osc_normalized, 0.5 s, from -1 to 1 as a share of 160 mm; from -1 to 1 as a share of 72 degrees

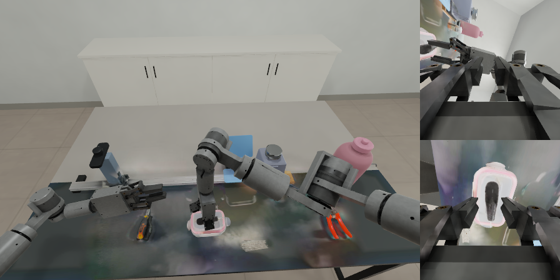R 413 14 91, 0 1 -100, 98 22 0, 41. L 438 162 243, 12 -98 18, 27 21 94, 20. Base. Camera 107 1 818, 70 0 -71, -1 -100 0

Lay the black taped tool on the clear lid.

[0.026, -0.474, 0.296, 0.004, -0.001, 0.004, -0.14, -0.001, 0.002, 0.000, 0.000, 0.000, 0.000, 0.42, 0.000, 0.000, 0.001]
